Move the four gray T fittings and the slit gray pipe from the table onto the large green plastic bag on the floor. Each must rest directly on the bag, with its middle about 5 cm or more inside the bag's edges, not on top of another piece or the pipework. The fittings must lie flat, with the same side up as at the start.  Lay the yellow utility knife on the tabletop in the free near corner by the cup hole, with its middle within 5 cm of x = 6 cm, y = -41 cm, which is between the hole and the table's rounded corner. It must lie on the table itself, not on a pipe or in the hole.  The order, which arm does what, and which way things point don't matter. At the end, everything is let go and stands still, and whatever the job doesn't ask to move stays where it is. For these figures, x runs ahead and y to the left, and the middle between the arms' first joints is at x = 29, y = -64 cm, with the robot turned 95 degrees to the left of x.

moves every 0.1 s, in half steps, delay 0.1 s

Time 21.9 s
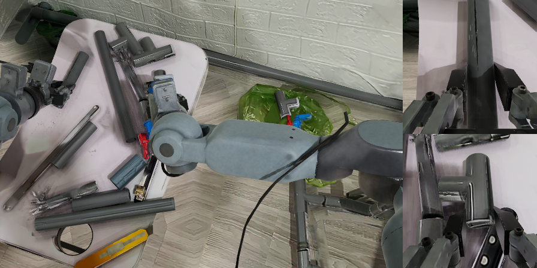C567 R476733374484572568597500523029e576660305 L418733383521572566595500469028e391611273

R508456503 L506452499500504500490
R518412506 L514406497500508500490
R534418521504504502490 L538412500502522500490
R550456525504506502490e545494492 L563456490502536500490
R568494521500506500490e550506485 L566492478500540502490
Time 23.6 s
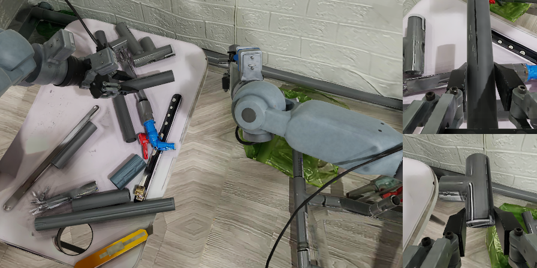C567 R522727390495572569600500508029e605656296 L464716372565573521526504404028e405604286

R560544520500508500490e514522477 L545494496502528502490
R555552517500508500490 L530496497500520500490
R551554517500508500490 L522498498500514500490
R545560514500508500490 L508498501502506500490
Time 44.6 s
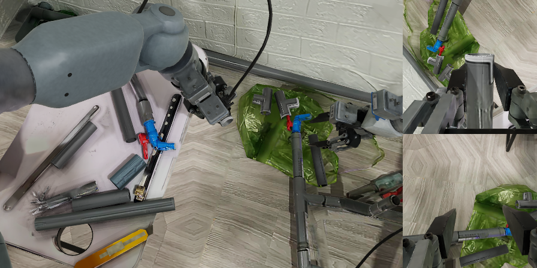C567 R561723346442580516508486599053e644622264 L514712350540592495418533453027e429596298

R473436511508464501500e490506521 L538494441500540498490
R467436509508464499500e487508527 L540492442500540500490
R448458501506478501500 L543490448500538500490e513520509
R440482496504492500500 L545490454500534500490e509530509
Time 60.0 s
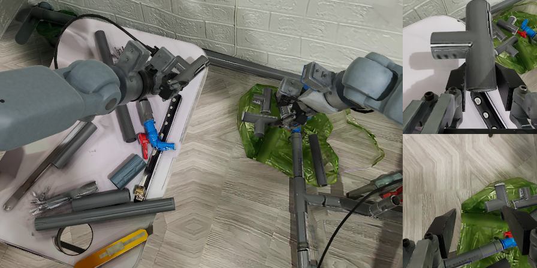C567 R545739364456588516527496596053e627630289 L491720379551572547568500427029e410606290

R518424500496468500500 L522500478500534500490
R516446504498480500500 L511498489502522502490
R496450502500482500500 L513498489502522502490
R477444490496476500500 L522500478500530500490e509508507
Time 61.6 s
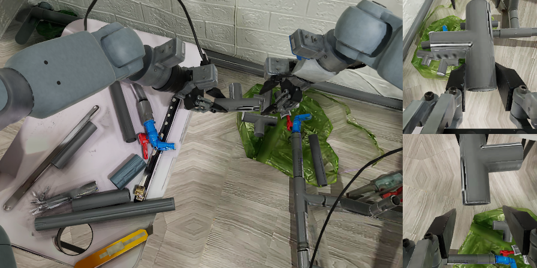C567 R534720362453588498497500600053e621624296 L516720362569572502502500400029e426610299

L520500502
L516500504
L514500503
L516500504
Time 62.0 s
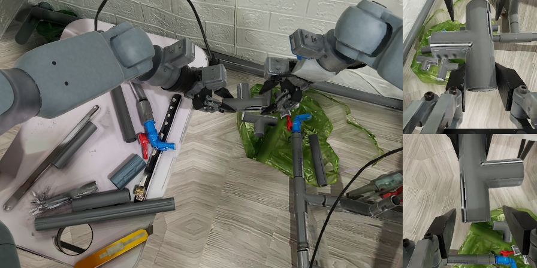C567 R534720362453588498497500600053e621624296 L520719362569572501502500400029e427611300

L516500502
L512500501e496516500
L506500503e492516497
hold
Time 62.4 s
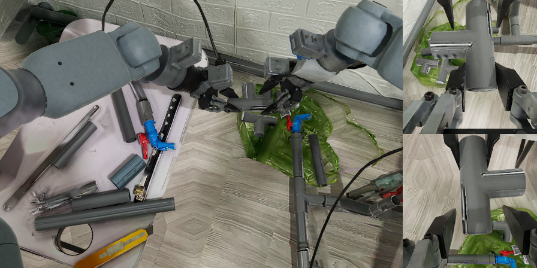C567 R534720362453588498497500600053e621624296 L522719362569572502502500400029e428612300

hold
L496500504
L496502502
L498502502
hold
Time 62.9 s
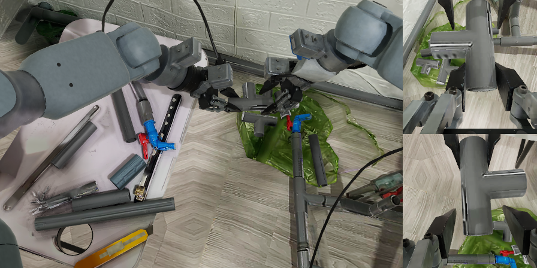C567 R534720362453588498497500600053e621624296 L522719362570572502502500400029e428613300

hold
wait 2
R500500500500500500460
R500500500500500500460
R500500500500500500460
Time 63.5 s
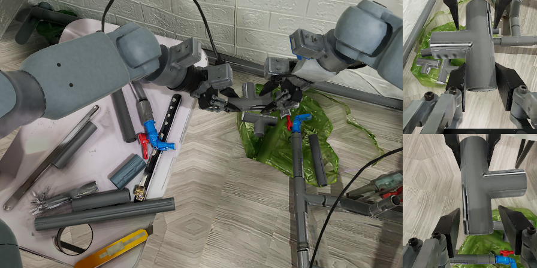C567 R534720362453588498497500600036e621624296 L522720363569572502503500400029e428613300

R500500502500500500473
R500500502500500500473
R500500500500500500473
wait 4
L500500498500502500518
L500500498500502500518
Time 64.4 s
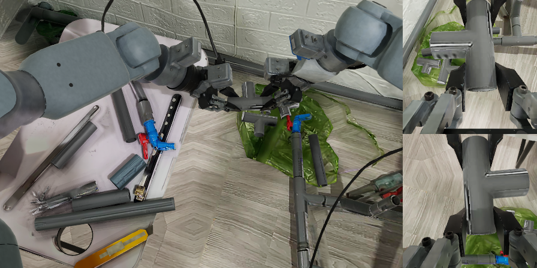C567 R534720362453588498497501600028e621624296 L522720363569572502503500400029e428613300

L502500500500500500516
L500500504502498500505
hold
hold
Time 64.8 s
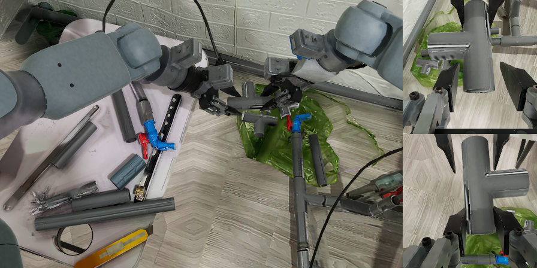C567 R534720362453588498497501600029e622624296 L523720362570572502502500400045e428613300

L498498504
R524508500502502500490 L482474504
R548516503 L464450502
R546516500 L468452503
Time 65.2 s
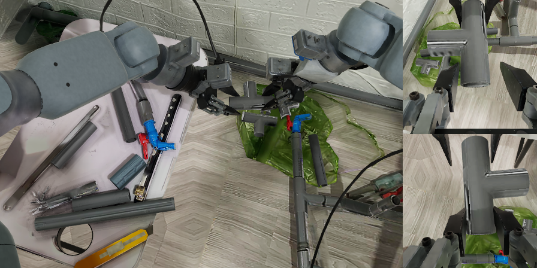C567 R537720362453588500498499600029e623624295 L520717362570572502502500400045e426611299

R528528497498516498490 L470456497
R520538496498528500490 L465452491
R513534489498522500490 L468460501
R505534492498524500490 L470472501
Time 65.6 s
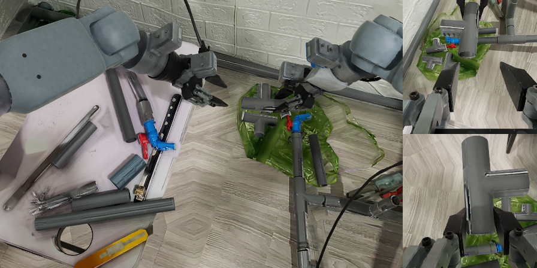C567 R543726363454589506510499599029e626626291 L513707363570572502503501400045e420605296

R498538498500534502490 L465480493
R505550492498538502490 L462482498
R505550488498538502490 L476486500e481500488
R503548492498538500490 L492496495e490506495
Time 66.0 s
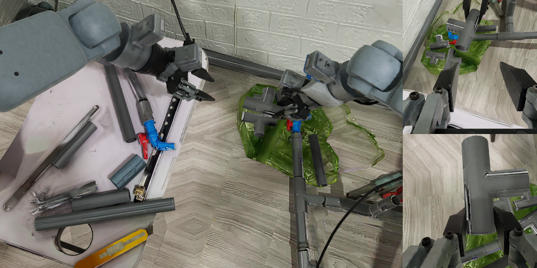C567 R544734364456588517535499594029e629631287 L506703362569572502503501400045e416602293

R503548490498538500490
R501548492498538502490 L502502496
R503548490498538502490
R505550492500538500490
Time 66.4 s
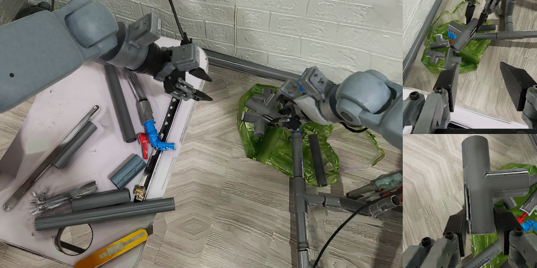C567 R546744364463588529560499580029e630638283 L506702362569572502503501400045e415602293

R499550492500538500490e490522501
R495550489498538502490e485520507
R501548492498536500490
R503550494500538500490
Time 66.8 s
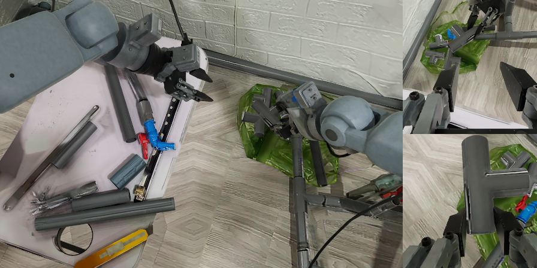C567 R547753364473588538581499559029e628644283 L506702362570572502502501400045e415602293

R501550494500538502490
R501552494498538502490
R504550498498540500490
R504550498500540500490
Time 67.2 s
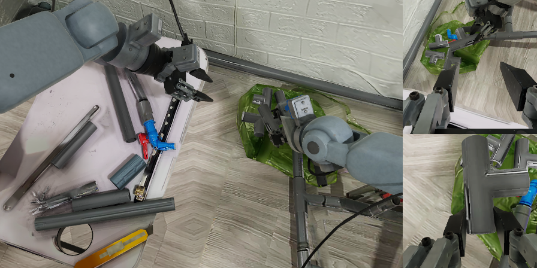C567 R548763364484588544594499534029e624653282 L506702362569572502502500400045e415602293

R504550496500538502490
R507552495498538502490
R506552499500540500490
R504562498500536500490
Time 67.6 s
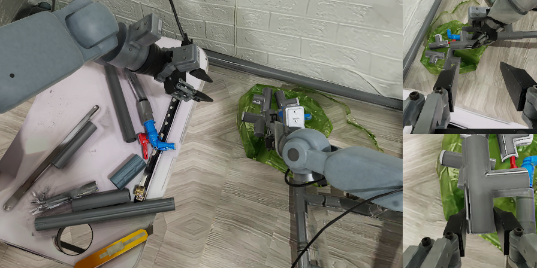C567 R549773364497588547600500507029e617662282 L506702362569572502502500400045e415602293

R502568496498528500490
R508558497498520500490
R508546501500512500490
R506542501
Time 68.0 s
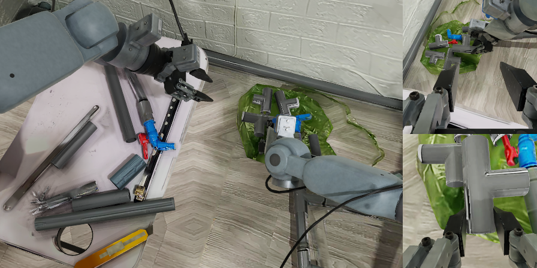C567 R550784364505588547599500489029e609670282 L506702362569572502502500400045e415602293

R500536498
R500530498
R500526498
R500520498
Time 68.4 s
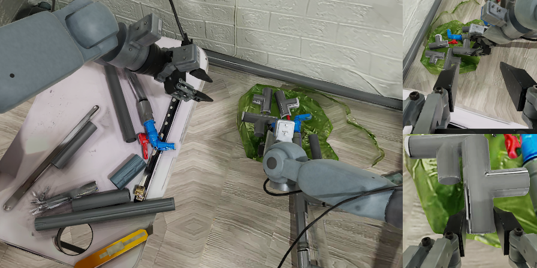C567 R550790364506588547599500487029e605673282 L506702362569572502502500400045e415602293

R500518498
R498518498e491514491
R496518498e489514491
R496518496
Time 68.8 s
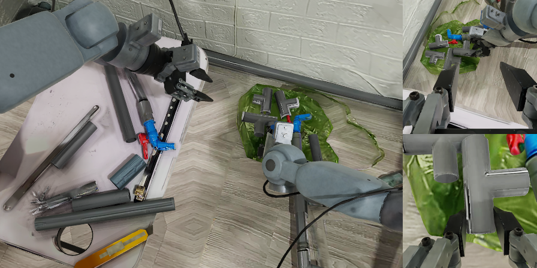C567 R550793364506588547599500488029e604675281 L506702362569572502502501400045e415602293

R498508500
hold
hold
hold
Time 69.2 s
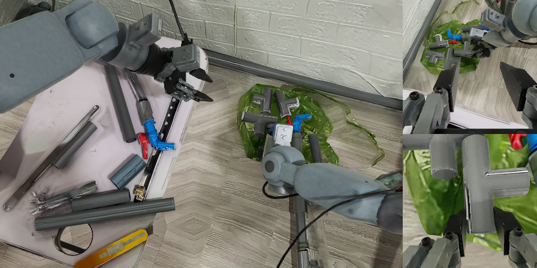C567 R550795364506588547599500487029e603676281 L506702362569572502502501400045e415602293

R498500500500500500519
R498500500500500500519
R498500500500500500516
R498500500500500500505
hold
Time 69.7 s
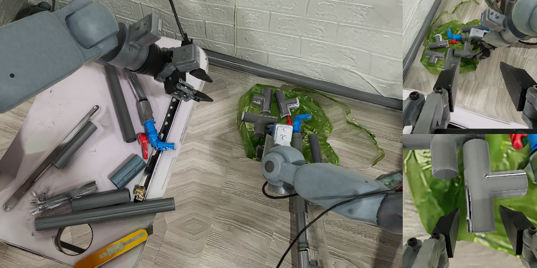C567 R550795364506588547599500488045e603675280 L506702362569572502502501400045e415602293

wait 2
R499458490
R498414478
R489388473
R481384470
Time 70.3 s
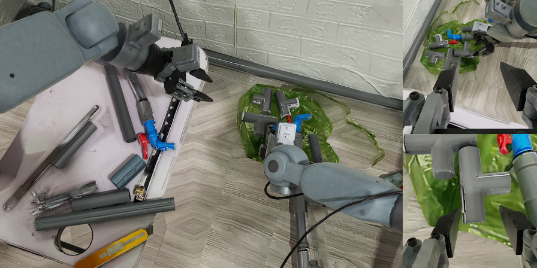C567 R552785361508588546599498486045e609672279 L506702362569572502502501400045e415602293

R479388466e549478475
R483388466e545482472
R484434476
R489476489
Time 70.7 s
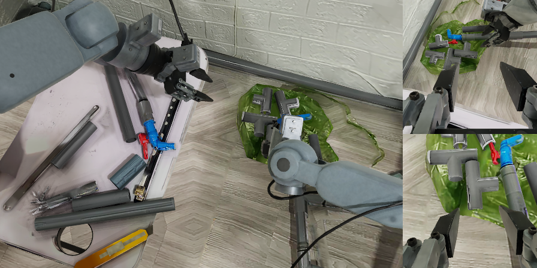C567 R550764355507588547599499487045e618667276 L506702362569572502502501400045e415602293

R499500494
R502500496
R502500496
R502500496
hold
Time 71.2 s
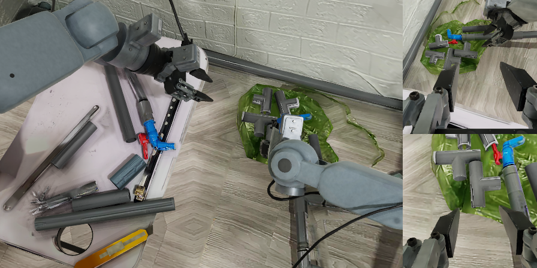C567 R549763354506588547599500488045e619667275 L506702362569572502502501400045e415602293

hold
hold
hold
hold
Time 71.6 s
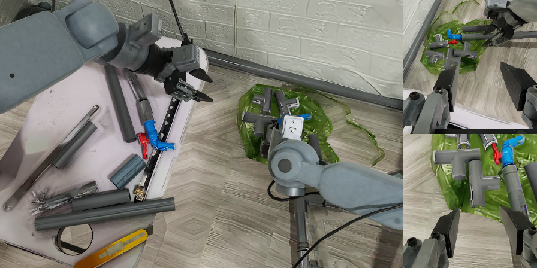C567 R549763354506588547599500488045e619667275 L506702362569572502502501400045e415602293

hold
hold
hold
hold
